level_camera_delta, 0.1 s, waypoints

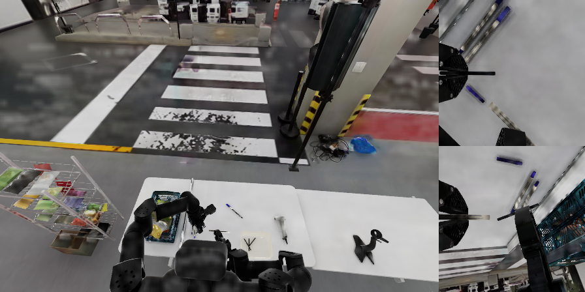R -13 1269 435, -40 44 80, 4 -87 50, 8. L -127 1279 455, 0 100 -1, 60 0 -80, 4. Camera 1377, 0 72 70, 100 -1 0

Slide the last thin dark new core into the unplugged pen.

R500500499500499499492 L498490492500527500496
